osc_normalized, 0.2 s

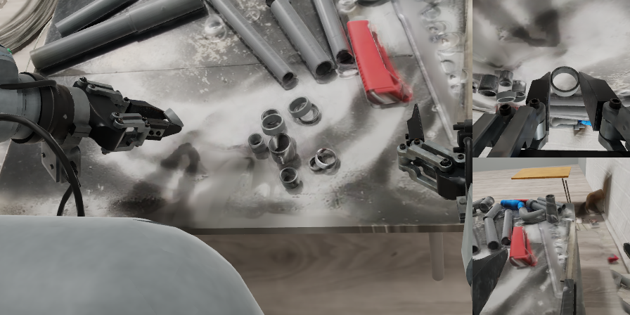R 416 -213 116, 95 14 -29, 14 -99 -3, 101. L 446 119 45, 44 -43 -79, 70 71 0, 26. Camera -3 -199 699, 50 29 -82, 15 -96 -25

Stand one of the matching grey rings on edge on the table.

[0.000, 0.000, 0.000, 0.000, 0.000, 0.000, -1.00, 0.002, 0.004, -0.040, 0.003, 0.003, -0.002, 0.59]
